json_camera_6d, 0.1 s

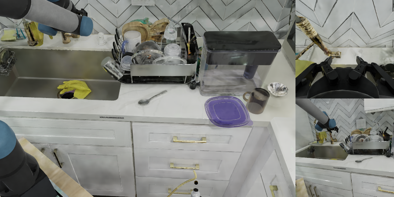R -366 -404 1286, 3 5 100, 100 3 -3, 85. Camera 796, 0 -71 -70
{"arm": {"position": [-0.366, -0.404, 1.286], "rotation": [0.028, -0.998, 0.047, 0.999, 0.026, -0.032], "gripper": 0.085}}

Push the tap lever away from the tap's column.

{"arm": {"position": [-0.366, -0.403, 1.324], "rotation": [0.029, -0.998, 0.047, 0.999, 0.027, -0.034], "gripper": 0.085}}
